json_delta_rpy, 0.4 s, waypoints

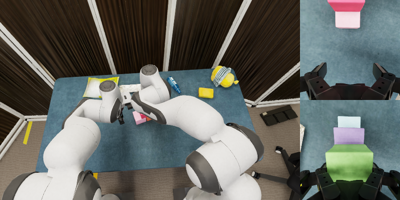R 529 -20 187, 0 1 -100, -96 -29 0, 66. L 473 159 174, 0 1 -100, -96 -27 0, 85. Camera 67 -1 1129, 46 -2 -89, -8 -100 -2

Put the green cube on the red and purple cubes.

{"right": {"position": {"x": 3.0, "y": 1.7, "z": -1.5}, "rotation": {"roll": -0.1, "pitch": -0.3, "yaw": -0.1}, "grip": 0.66}, "left": {"position": {"x": -0.4, "y": 0.2, "z": 0.4}, "rotation": {"roll": 0.0, "pitch": 0.0, "yaw": -0.4}}}
